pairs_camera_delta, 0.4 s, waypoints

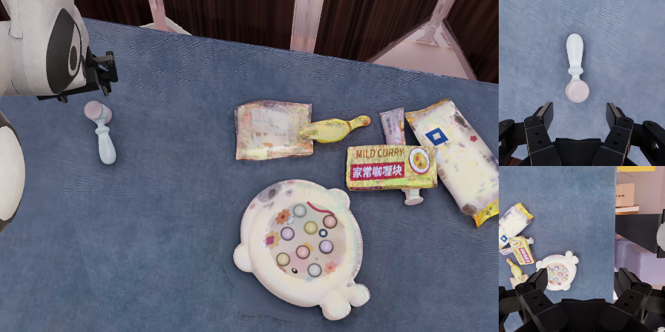R 285 137 555, -3 35 94, -22 91 -35, 85. L -286 -129 1073, -1 36 93, -98 19 -9, 63. Camera 1068, 0 -36 -93

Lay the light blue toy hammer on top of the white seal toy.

L: position x=-1 y=-4 z=+3 rotation rx=-0.1 ry=-0.2 rz=-2.1 grip=+22
